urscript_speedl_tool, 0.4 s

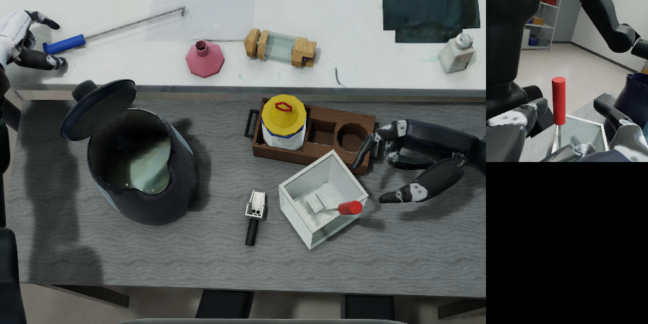R 104 716 206, -80 10 -59, -59 -27 76, 45, tips -1 95 168, -4 160 182, -10 98 117, -31 99 119, -48 100 120. L -371 836 484, 43 89 12, -25 -1 97, 57, tips -8 103 160, -6 181 166, 8 110 110, 33 113 109, 41 115 111. Camera 849, -8 95 31, 100 8 0

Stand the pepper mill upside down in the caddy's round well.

speedl(in_tool([0.000, 0.000, 0.000, 0.00, 0.00, 0.00]), a=5) # right
rq_move(111) # right
set_thumb([0.000, 0.000, 0.000]) # right
set_index([0.000, 0.000, 0.000]) # right
set_middle([0.000, 0.000, 0.000]) # right
set_ring([0.000, 0.000, 0.000]) # right
set_little([0.000, 0.000, 0.000]) # right
speedl(in_tool([-0.034, -0.001, -0.079, 0.02, 0.01, 0.02]), a=5) # left
rq_move(75) # left
set_thumb([0.000, 0.000, 0.000]) # left
set_index([0.000, 0.000, 0.000]) # left
set_middle([0.000, 0.000, 0.000]) # left
set_ring([0.000, 0.000, 0.000]) # left
set_little([0.000, 0.000, 0.000]) # left
